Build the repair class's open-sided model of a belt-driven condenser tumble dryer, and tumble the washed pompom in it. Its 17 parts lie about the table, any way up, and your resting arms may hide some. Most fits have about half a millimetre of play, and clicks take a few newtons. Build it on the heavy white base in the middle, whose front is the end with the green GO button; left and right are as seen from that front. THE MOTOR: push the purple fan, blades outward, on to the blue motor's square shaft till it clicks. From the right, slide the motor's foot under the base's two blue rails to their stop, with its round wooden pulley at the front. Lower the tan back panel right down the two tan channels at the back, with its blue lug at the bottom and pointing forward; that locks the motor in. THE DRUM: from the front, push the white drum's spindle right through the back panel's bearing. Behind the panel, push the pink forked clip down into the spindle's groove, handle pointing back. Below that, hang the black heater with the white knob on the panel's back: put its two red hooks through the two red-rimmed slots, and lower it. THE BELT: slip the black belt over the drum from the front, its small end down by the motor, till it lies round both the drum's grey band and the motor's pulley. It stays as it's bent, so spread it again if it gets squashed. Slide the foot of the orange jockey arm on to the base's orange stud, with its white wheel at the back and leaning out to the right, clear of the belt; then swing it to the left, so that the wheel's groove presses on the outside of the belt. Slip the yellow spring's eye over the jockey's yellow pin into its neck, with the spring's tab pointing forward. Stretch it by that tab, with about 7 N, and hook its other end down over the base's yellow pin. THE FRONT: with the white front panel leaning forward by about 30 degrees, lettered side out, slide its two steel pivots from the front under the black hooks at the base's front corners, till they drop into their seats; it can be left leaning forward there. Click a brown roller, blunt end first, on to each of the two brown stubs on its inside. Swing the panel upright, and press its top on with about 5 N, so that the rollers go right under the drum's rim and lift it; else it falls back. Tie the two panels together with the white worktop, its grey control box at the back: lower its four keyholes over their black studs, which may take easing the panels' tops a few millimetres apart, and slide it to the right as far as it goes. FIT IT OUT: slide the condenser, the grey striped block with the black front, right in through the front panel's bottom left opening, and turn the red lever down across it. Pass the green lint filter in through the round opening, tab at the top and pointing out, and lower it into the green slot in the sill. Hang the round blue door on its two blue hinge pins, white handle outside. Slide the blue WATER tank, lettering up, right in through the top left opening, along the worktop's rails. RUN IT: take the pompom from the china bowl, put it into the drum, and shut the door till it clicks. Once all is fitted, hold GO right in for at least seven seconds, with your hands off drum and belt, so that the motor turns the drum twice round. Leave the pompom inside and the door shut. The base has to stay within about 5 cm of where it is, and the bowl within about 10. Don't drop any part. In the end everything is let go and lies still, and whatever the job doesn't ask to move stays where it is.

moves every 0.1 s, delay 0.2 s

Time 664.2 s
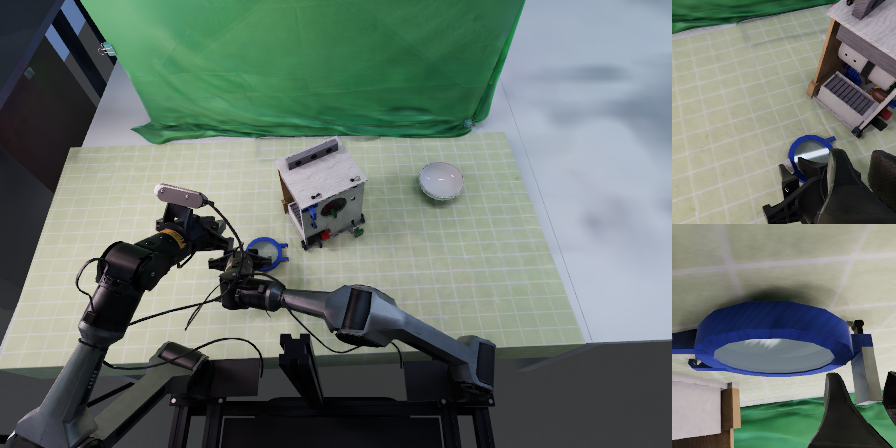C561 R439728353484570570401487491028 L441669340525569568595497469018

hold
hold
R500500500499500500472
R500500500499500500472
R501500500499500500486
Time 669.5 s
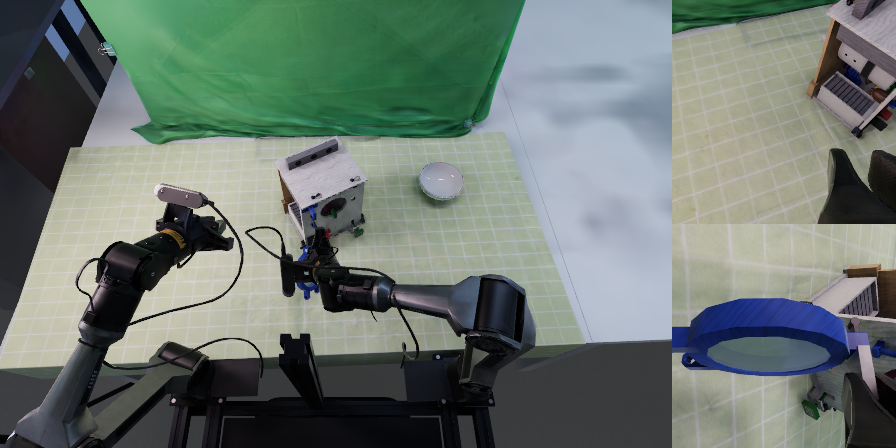C561 R487705343481572566494432573007 L441669340525569568595497469018

R497492502
R497493502
R497494501
R499497501
hold
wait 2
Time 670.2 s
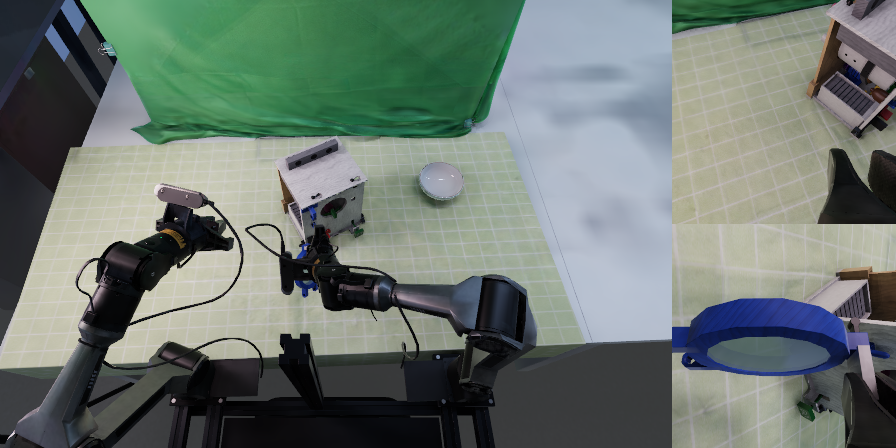C561 R486703344480571567495431572007 L441669340525569568595497469018

hold
R509498503499505505495
R518495507499511511495
R524495508498516515495
R527497508497518515495
R526499506496518515495
R525500505495517515495
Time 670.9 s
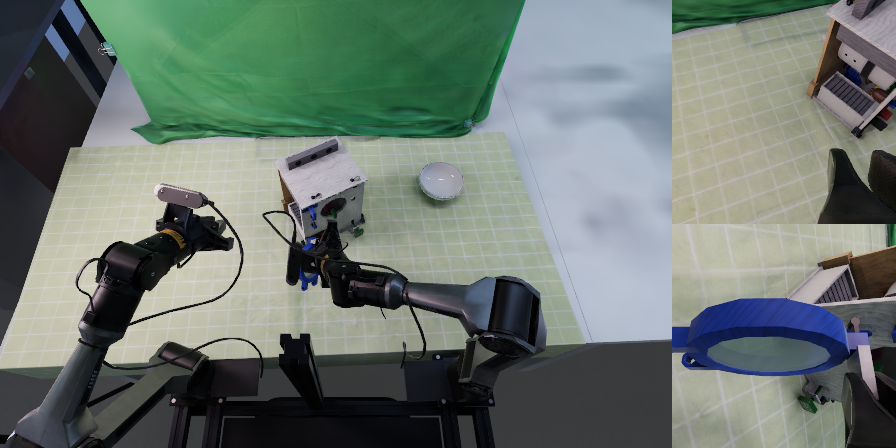C561 R492700347479569570517433572007 L441669340525569568595497469018

R524501503495517515495
R524501503494517515495
R523503502494518516495
R523504501494518516495
R522505499493518516495
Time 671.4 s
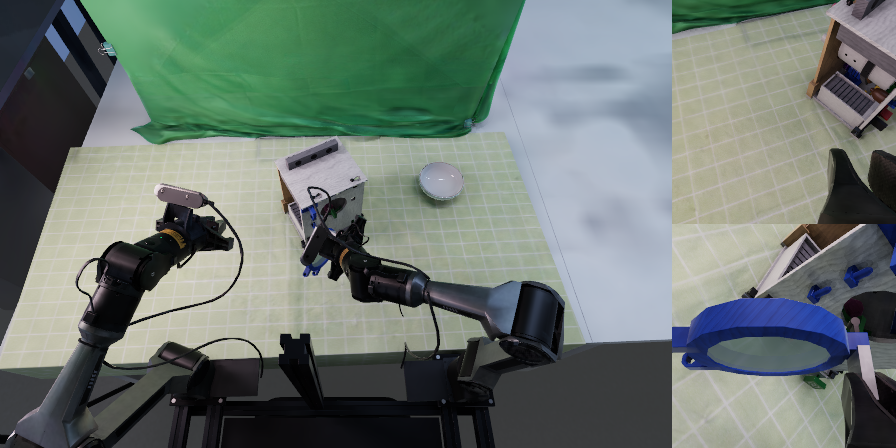C561 R501697349481568571549444567007 L441669340525569568595497469018

R521506499493518515495
R520506499493518516495
R520507498493518516495
R519507498493518516495
R519507498493518515495
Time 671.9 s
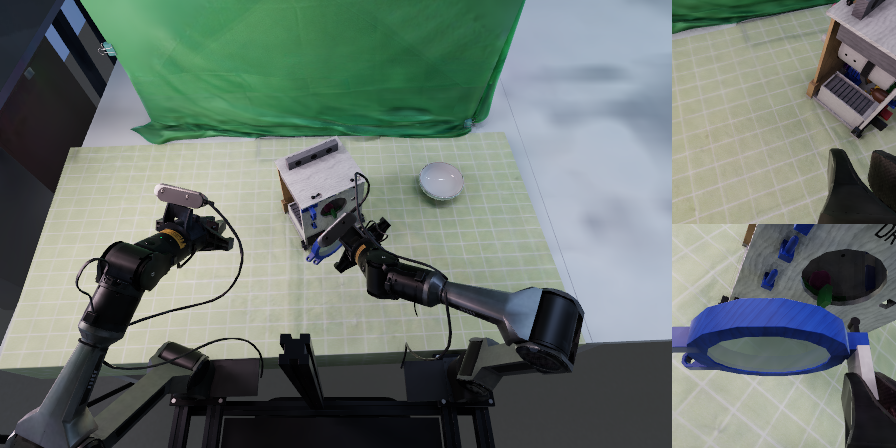C561 R510697350483569571576463554007 L441669340525569568595497469018

R518507499493518515495
R517508499493518515495
R516508500493518516495
R514508501493518516495
R507507506494515512495
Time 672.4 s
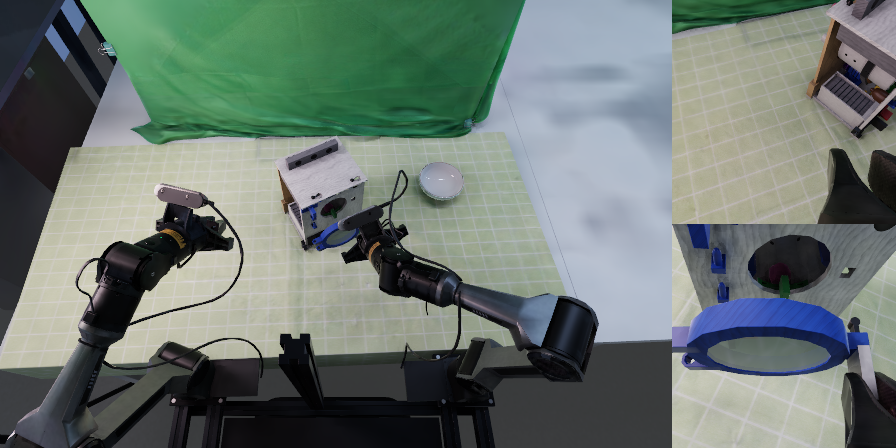C561 R517697351486570570593485533007 L441669340525569568595497469018

R502507510495510508495
R498506511496506505495
R494506510497503503495
R493506508
R493506508
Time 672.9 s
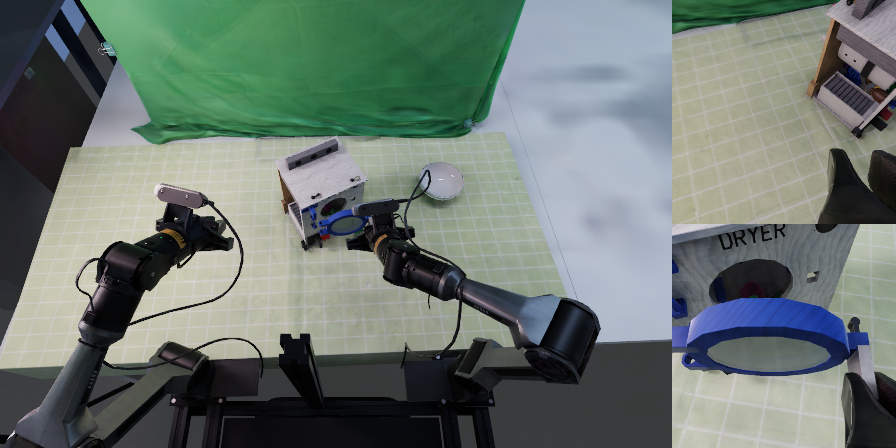C561 R518697355487571569598499519007 L441669340525569568595497469018

R494507508
R494507507
R494507507
R494507506
R494507505
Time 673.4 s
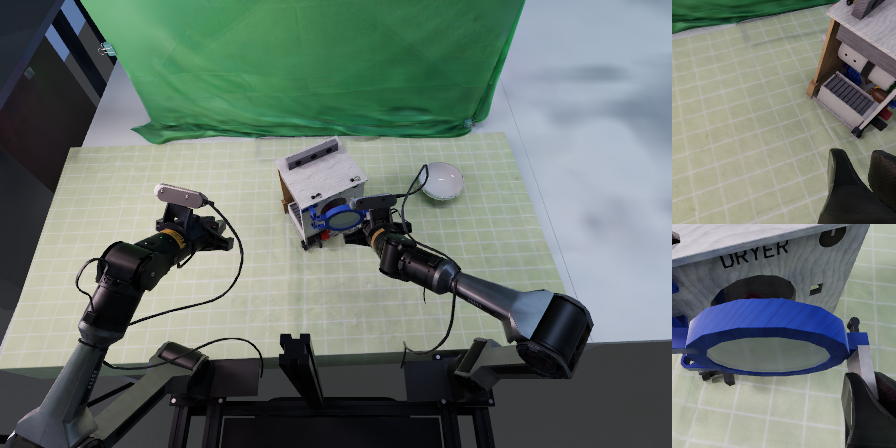C561 R517697357487571569598499519007 L441669340525569568595497469018

R494507504
R494507503
R495507503
R495507503
R495506502
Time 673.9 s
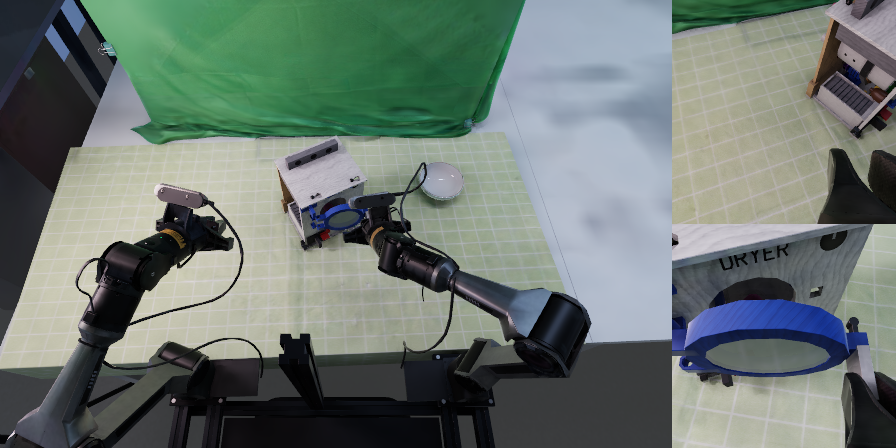C561 R517698358488572569598499519007 L441669340525569568595497469018

R495504501
R499502499
R501501498
R502501498
R502501499
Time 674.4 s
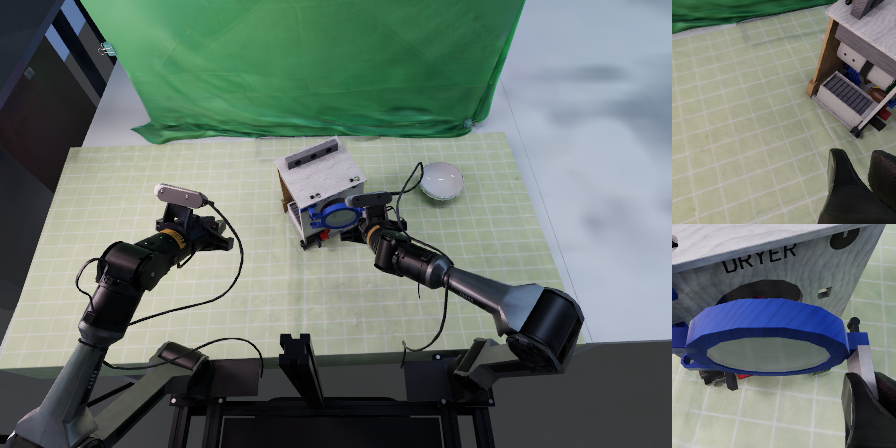C561 R515699359487572568598501518007 L441669340525569568595497469018

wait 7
R499501502
R498500504500501499495
R497500504
R496499507500502500495
R494498508
R494498508
R496499506
R498499504
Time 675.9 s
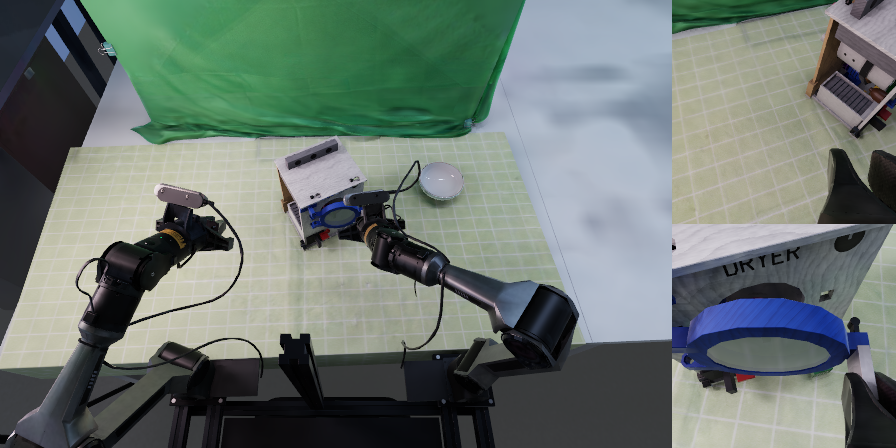C561 R514699360488573568598499518007 L441669340525569568595497469018

R498499503
R499499503
R499499503
R499499503
R499499502
hold
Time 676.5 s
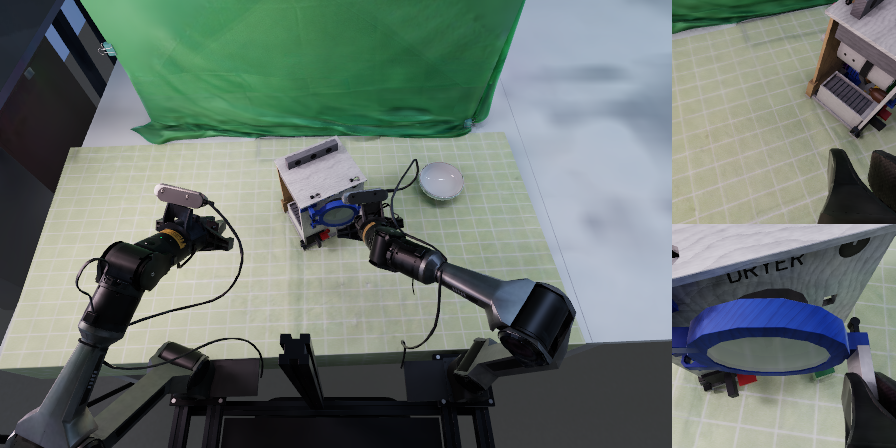C561 R514699361488573568598499517007 L441669340525569568595497469018

hold
hold
R499499500
R498498500
R498499500
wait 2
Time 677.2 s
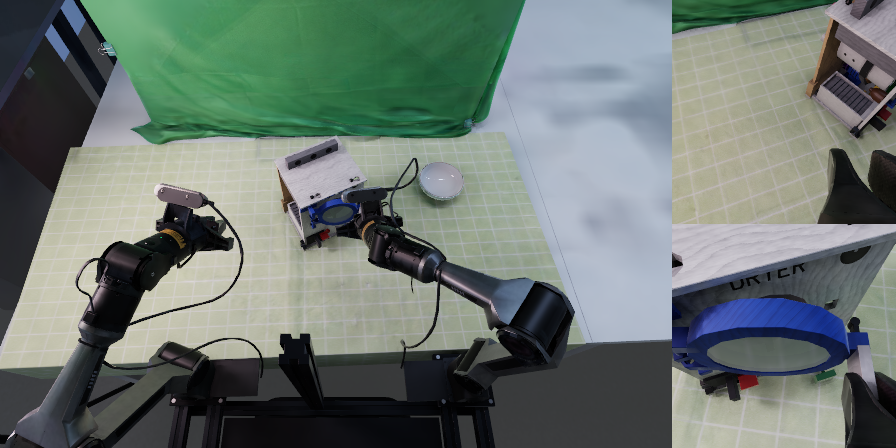C561 R513699362488572568599500517007 L441669340525569568595497469018

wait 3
R499501498
R500503499
R500505499
R500507499
R500508499
R499509498
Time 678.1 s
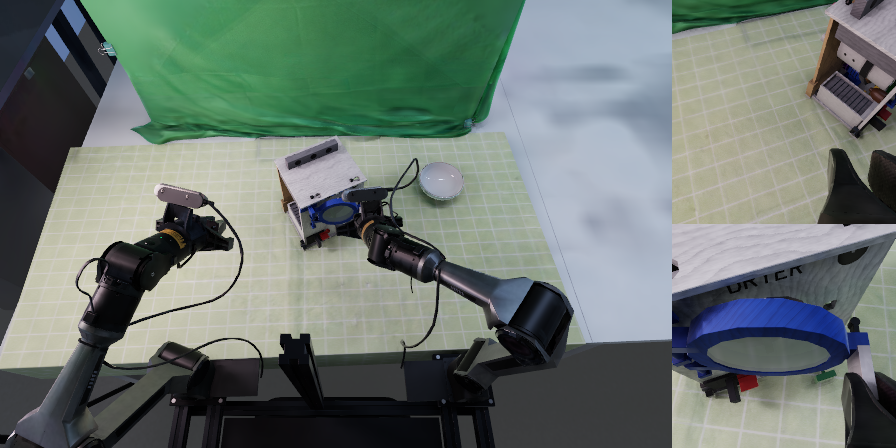C561 R514699362489572568599501515007 L441669340525569568595497469018

R498509498
R499510498
R499512498
R499514498
R499515498
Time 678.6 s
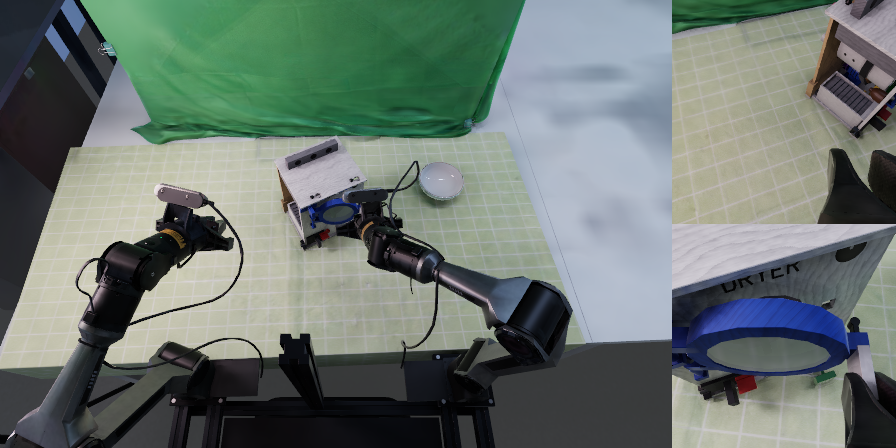C561 R514700362489572569599501514007 L441669340525569568595497469018

R499514498
R498513497498498499495
R498513497498498499495
R498513497498498498495
R498513497498498498495
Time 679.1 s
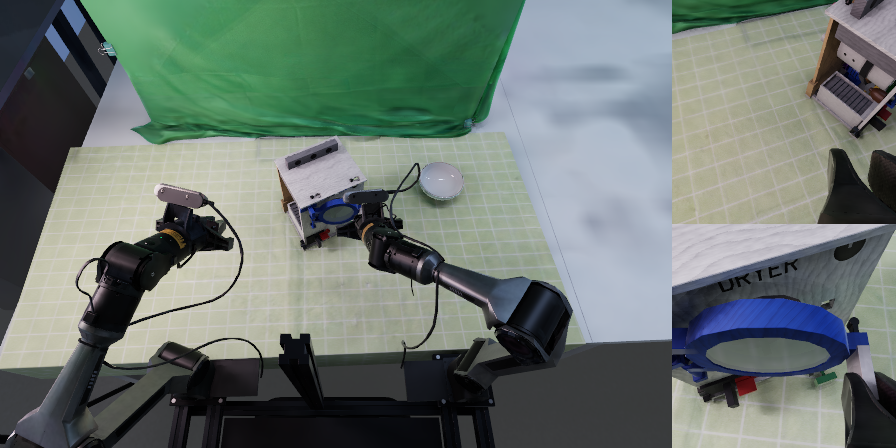C561 R514701362489571569599502514007 L441669340525569568595497469018

R498512497498497498495
R498512497498498498495
R498512498498498498495
R499512498498498498495
R499512498498498498495
R498512498498498498495
R498512497498497498495
R498511497498497498495
R498511498498498498495
R498512497498498498495
R498508498498498498495
R499503498498498498495
R499500498499498498495
R499497498499498498495
R500493498499499497495
R501490499
R501491499
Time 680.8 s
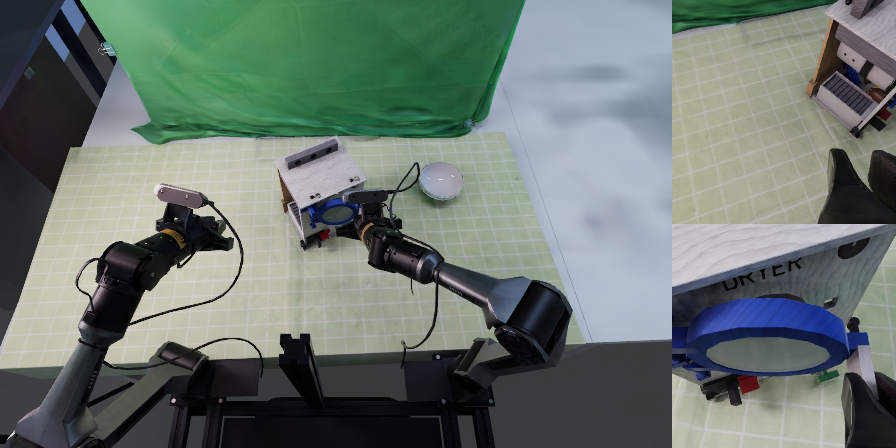C561 R513700362488572568599502515007 L441669340525569568595497469018

R501493499
R500495499
R500495500
R500495500
R500495500
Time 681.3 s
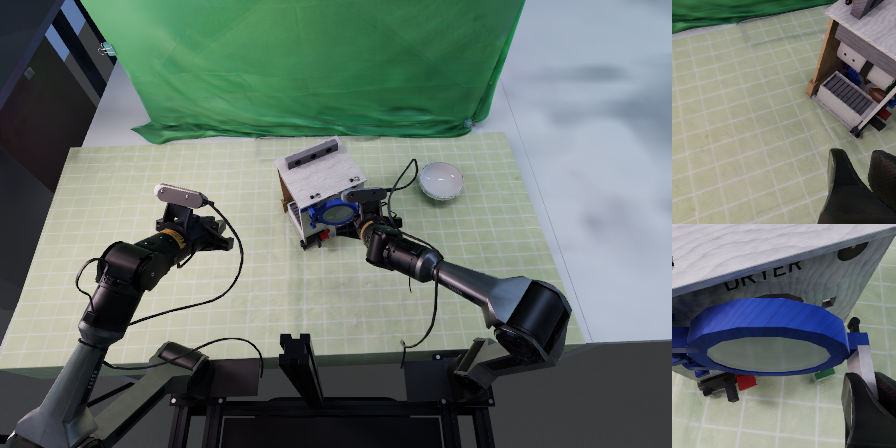C561 R514700362490573568599500515007 L441669340525569568595497469018

R500495500
R500496499
R500497499
R500497500
R500497500
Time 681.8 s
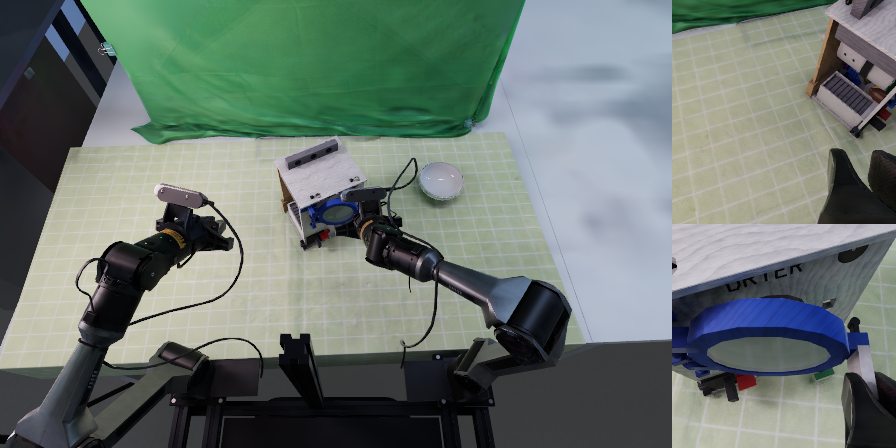C561 R514699362490573568599499515007 L441669340525569568595497469018

R500498500
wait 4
R500502501501500501495
R499503501501499502495
R499503501
R499503500
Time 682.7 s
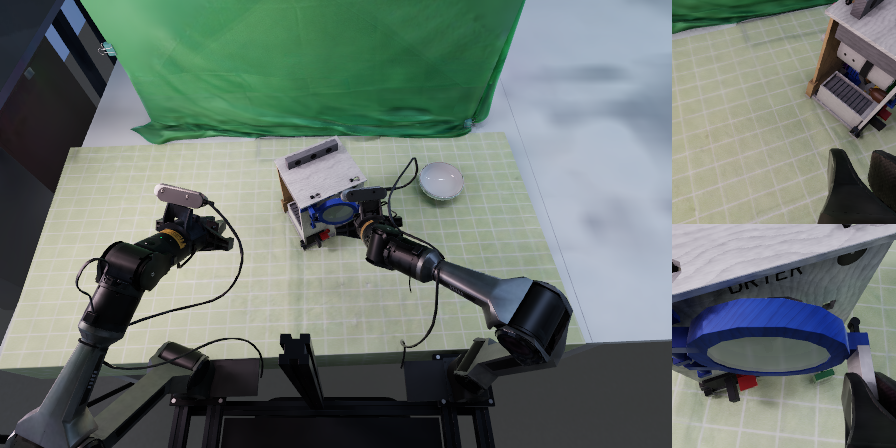C561 R514699362490573568599500515007 L441669340525569568595497469018

R499503500
R500503500
R500502500
hold
hold
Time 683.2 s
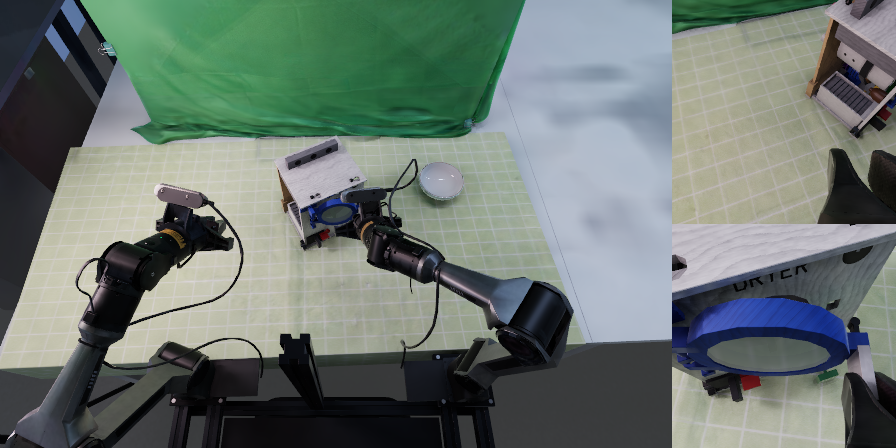C561 R513699361488572568599501517007 L441669340525569568595497469018

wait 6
R500501501
R500502501
R500502501
R500503501
R500503501
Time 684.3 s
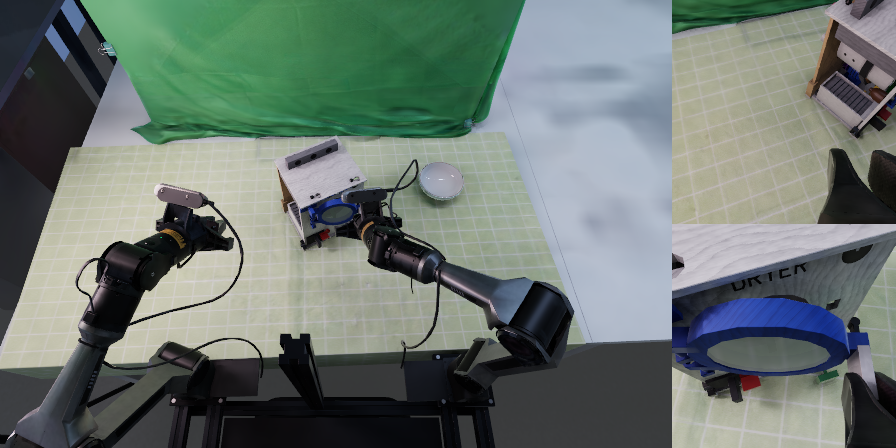C561 R513699362488572568599501517007 L441669340525569568595497469018

R500502500
R500502500
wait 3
R499502500
R499503500
R499504500
R499504500
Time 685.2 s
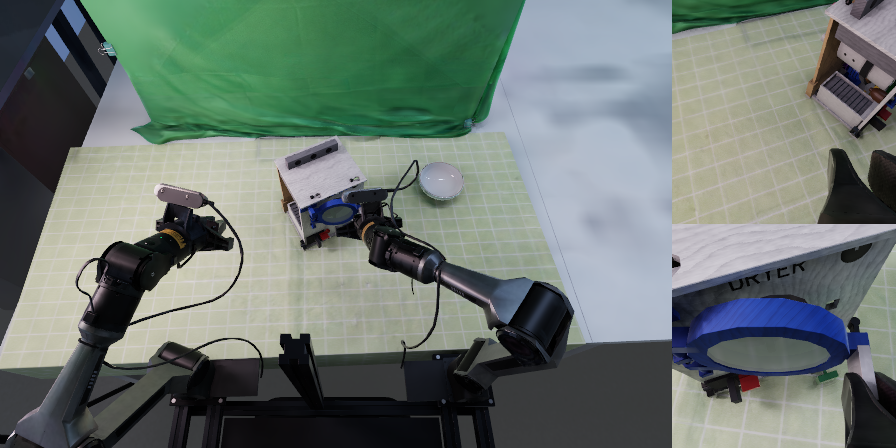C561 R513700362488572569599501516007 L441669340525569568595497469018

R499505500
R499506499
R499505499
R499504499
R499503500
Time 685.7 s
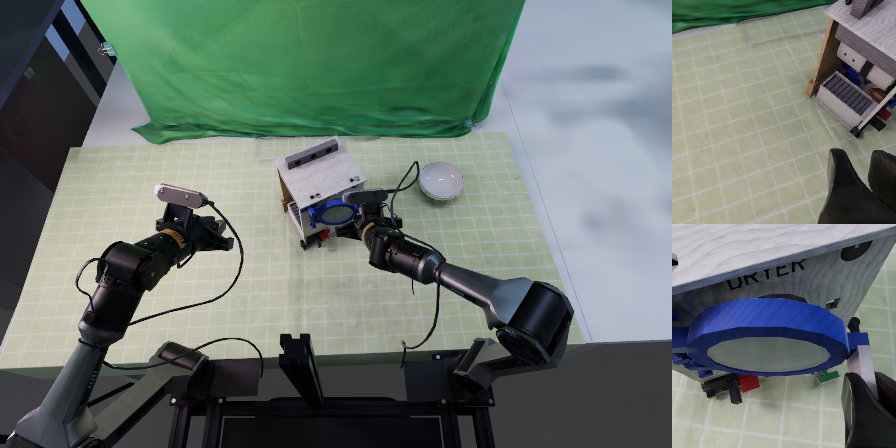C561 R514700362488571569599502516007 L441669340525569568595497469018

R499503500
R499503500
R499503500
R499502500
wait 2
R500503499
R500505499
R500507499
R500509499
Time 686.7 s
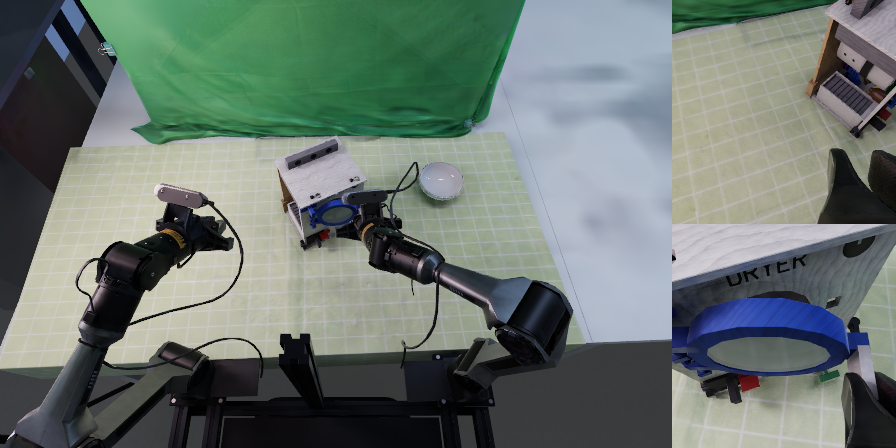C561 R513701362487571569599501517007 L441669340525569568595497469018

R500510499
R500511498
R499512498
R499513498
R500513498
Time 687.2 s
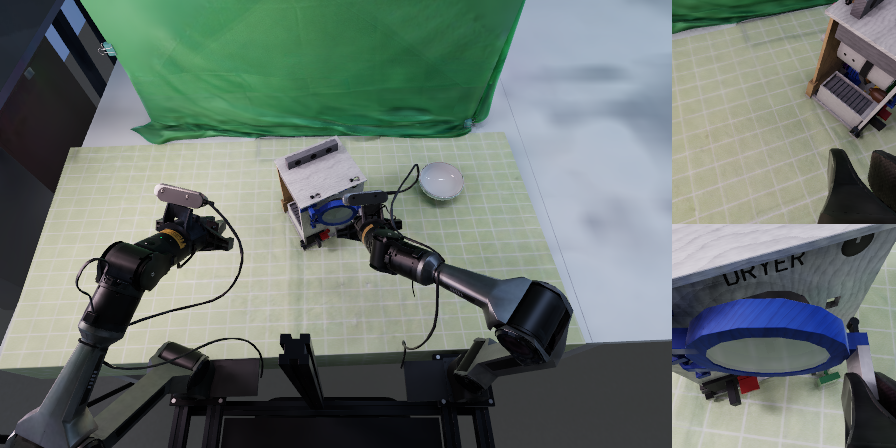C561 R513701362487570570599502516007 L441669340525569568595497469018

R500512498
R500511498
R500511498498499498495
R500511498498499498495
R500511498498499498495
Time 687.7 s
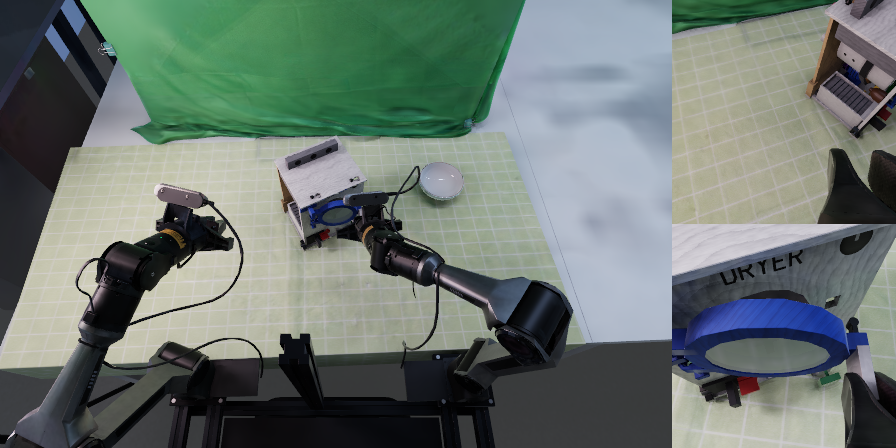C561 R514702362487570570599503516007 L441669340525569568595497469018

R499511498498499498495
R499511497498499498495
R499511497498499498495
R500511498498500498495
R500511498498500498495
R500511498498500498495
R501511498498500498495
R500509498498500498495
R500507498497500497495
R500506498497500497495
R501504498498500497495
R500502499498500497495
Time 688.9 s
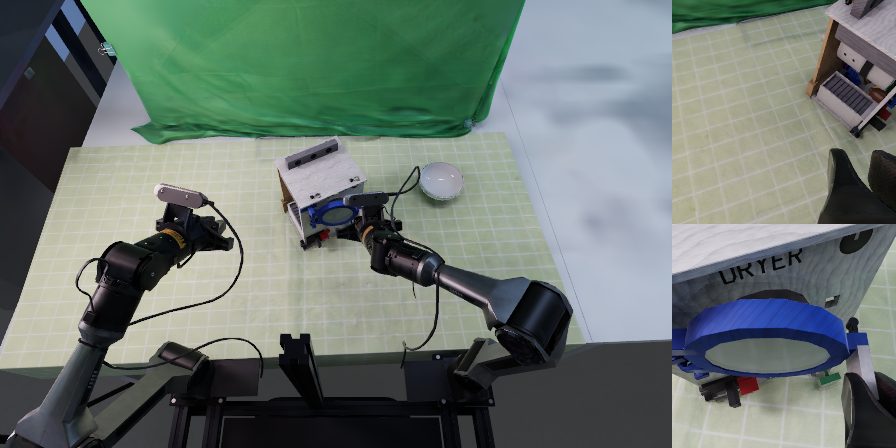C561 R514702362487570570599502516007 L441669340525569568595497469018

R500500499498500497495
R500499499498500497495
R500497498
R501498497
R501498497500500498495
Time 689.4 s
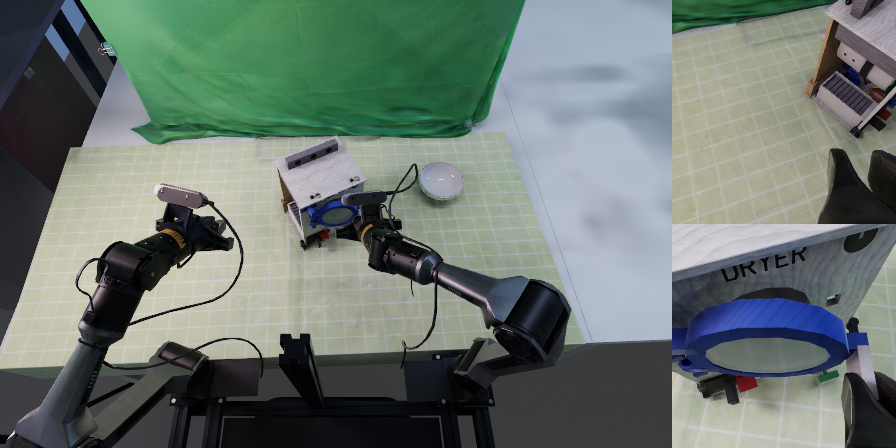C561 R513702362488572569599500516007 L441669340525569568595497469018

R500499497500500500495
R500500498499500501495
R501500499500500500495
R502500499501500498495
R501502499500500499495
R502504498499501500495
R502503498
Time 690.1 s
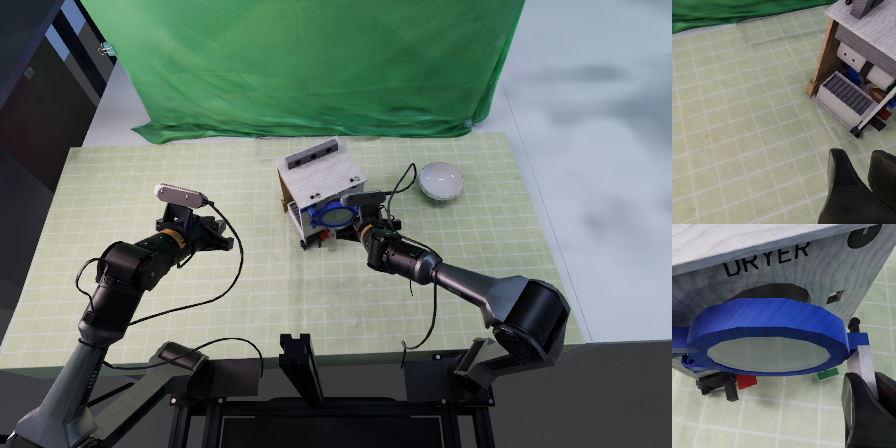C561 R513702362489572569599499517007 L441669340525569568595497469018

R501502498
R501501498
R501501498
R502501498
R502500499
R501500499
hold
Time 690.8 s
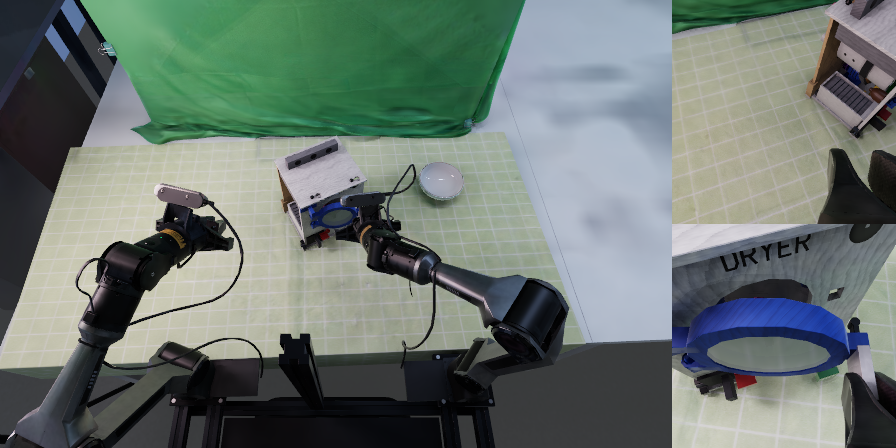C561 R513703362489572568599499516007 L441669340525569568595497469018

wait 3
R500501506501494501495
R500502512501488501495
R498501516501483501495
R497498516502483500495
R498498511501488500495
R497499509501490500495
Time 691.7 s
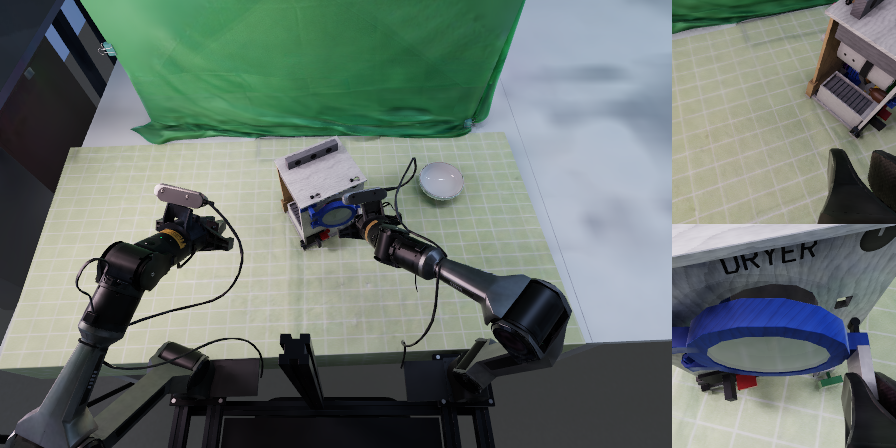C561 R513704365479572566596501529007 L441669340525569568595497469018

R497499509501491500495
R497498509501491500495
R497498509501492500495
R497498508501492500495
R497498508501493500495
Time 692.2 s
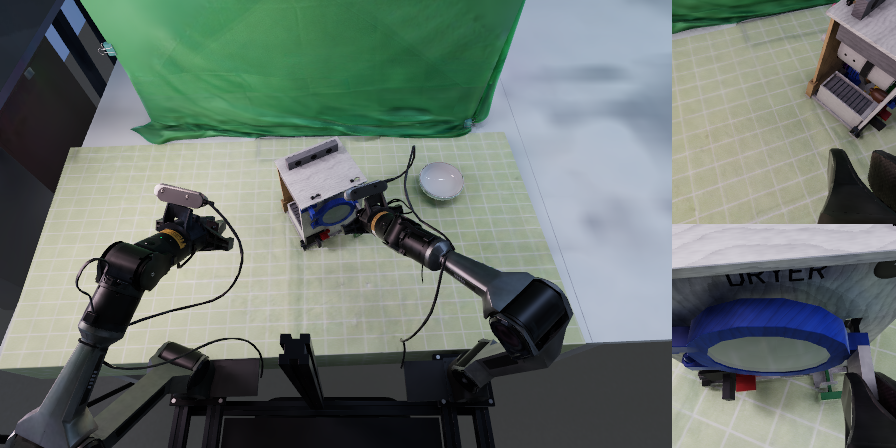C561 R513704368471572563591501541007 L441669340525569568595497469018

R497498509501492500495
R497498507501494499495
R498498505501496499495
R499499502
R499499502
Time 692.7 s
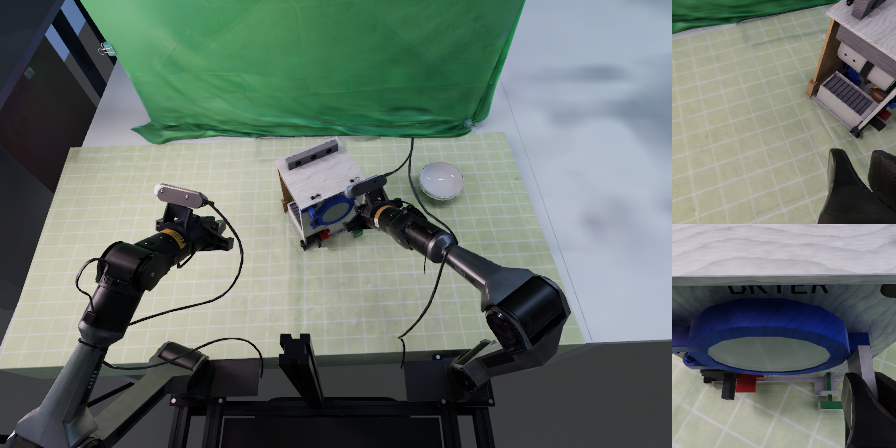C561 R512704370466572560588502548007 L441669340525569568595497469018

R498499502
R498499502
R499499502
R499499502
hold
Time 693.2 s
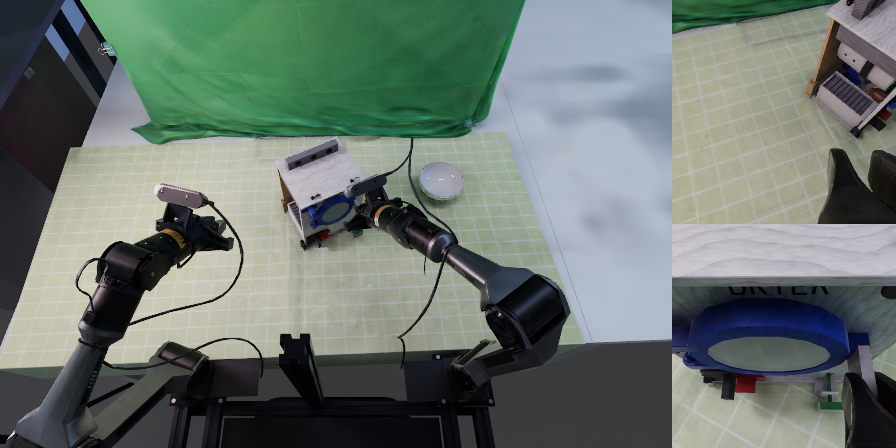C561 R512704370466572560588501548007 L441669340525569568595497469018

hold
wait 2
R500499500501500500514
R500499500501500500513
R500499500501501501509
hold
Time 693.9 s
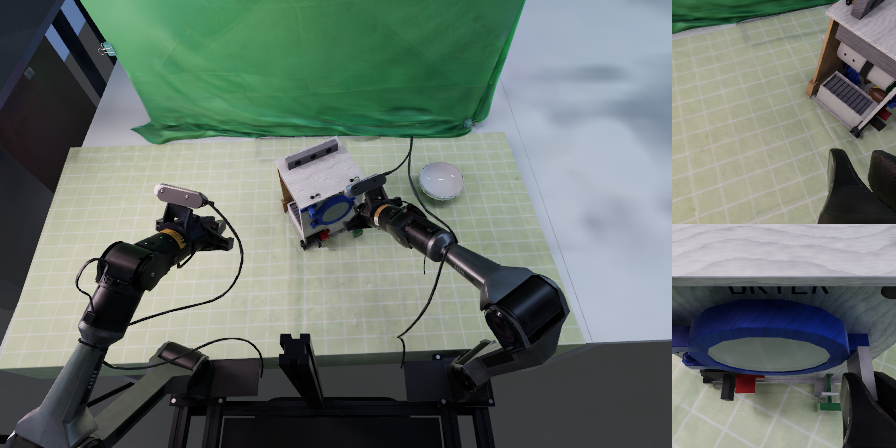C561 R512704371466572560587501548017 L441669340525569568595497469018

hold
hold
hold
hold
hold
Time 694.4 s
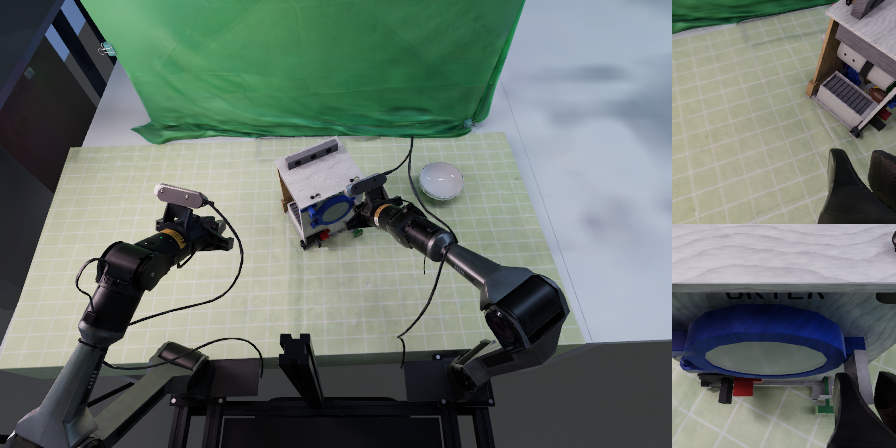C561 R512703371466572561588501548018 L441669340525569568595497469018

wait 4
R501497498
R503494496
R506488491
R508484486
R511483482
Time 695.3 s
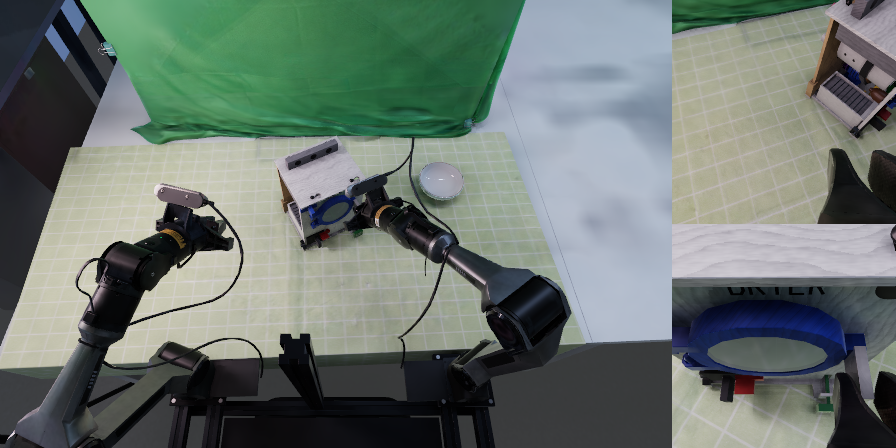C561 R513702370466571562588501548018 L441669340525569568595497469018

R512483481498501500500
R517483476498501501500
R522482472498501503500
R520486475
R521490473500499503492
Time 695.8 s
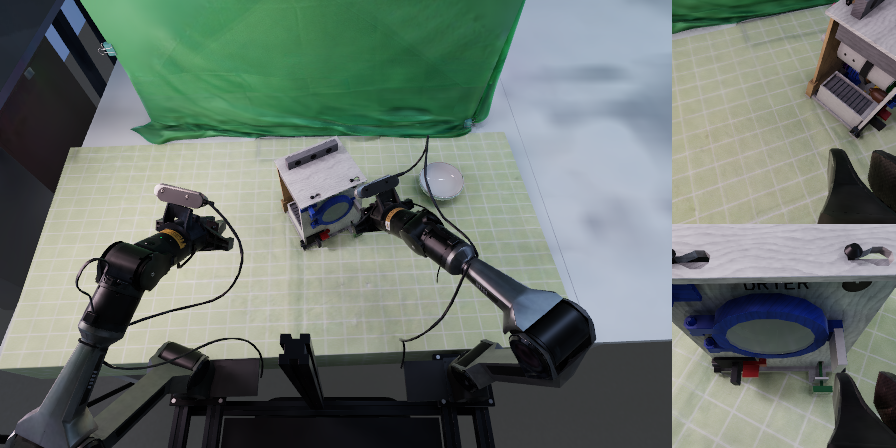C561 R518693362464570562588503547018 L441669340525569568595497469018

R524493470502498503492
R527494466504497504500
R518495477502498503500
R516508483506496499500
R517522485510495496500
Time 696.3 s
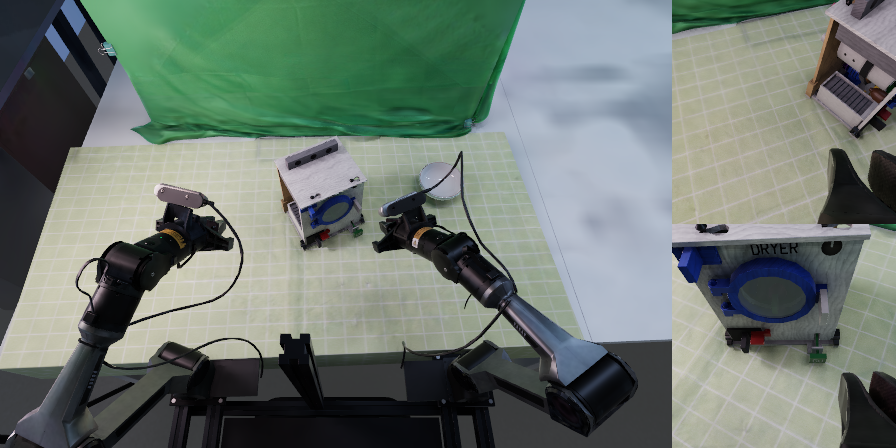C561 R526689350458565564586507550011 L441669340525569568595497469018

R517526486511495494500
R509529497509495494490
R502531507508496493490
R498534512507495492500
R492536517503498496500
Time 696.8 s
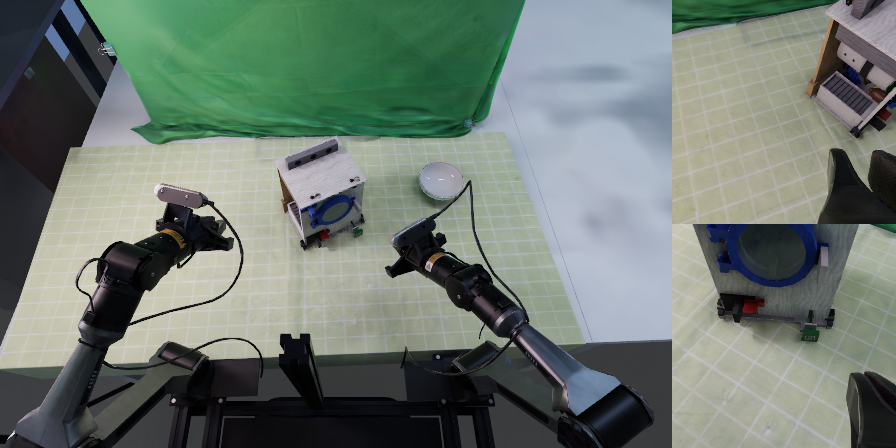C561 R531699345457559568582494556000 L441669340525569568595497469018

R487537519
R484536521499500502500
R488526514499500503500
R485523514497501507500
R484526516495503508500
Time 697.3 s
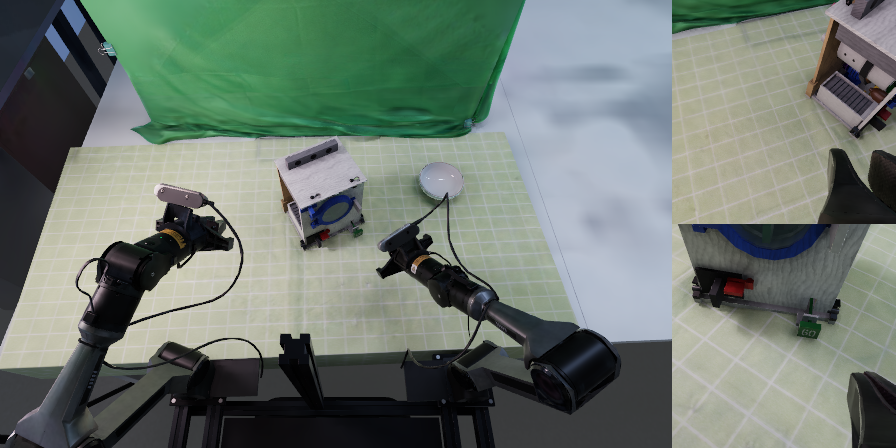C561 R527714352459560569582490557000 L441669340525569568595497469018

R482529517493504510500
R485521515495503508500
R487515515496504508500
R490513514496504507500
R491513513496504506500
